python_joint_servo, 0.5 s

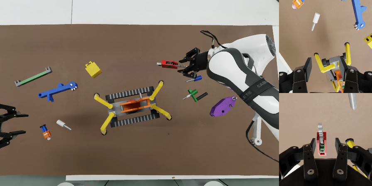R joints -4 29 14 -101 34 134 86, 674 -209 60, 9 51 -86, -98 19 1, 48. L joints 23 -28 -16 -133 -27 102 -62, 417 390 260, 2 -32 -95, 99 -14 7, 53. Camera 462 0 748, 11 0 -99, 0 -100 0
right.servo_j([-0.078, 0.505, 0.243, -1.758, 0.598, 2.339, 1.504])
right.gripper.move(0.048)
left.servo_j([0.407, -0.497, -0.281, -2.317, -0.478, 1.784, -1.074])
left.gripper.move(0.053)

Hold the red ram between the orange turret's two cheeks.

right.servo_j([-0.052, 0.587, 0.247, -1.707, 0.594, 2.384, 1.499])
left.servo_j([0.407, -0.497, -0.281, -2.317, -0.478, 1.784, -1.078])
